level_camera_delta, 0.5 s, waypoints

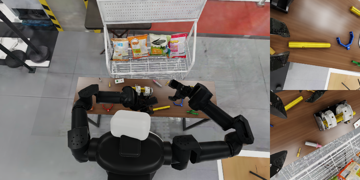R 259 1139 409, -30 89 34, 45 -18 87, 80. L 129 1279 310, 48 87 9, 19 -1 -98, 36. Camera 1327, -1 94 35, 100 1 0

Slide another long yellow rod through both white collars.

R500500500500500500501 L508515500500500500500
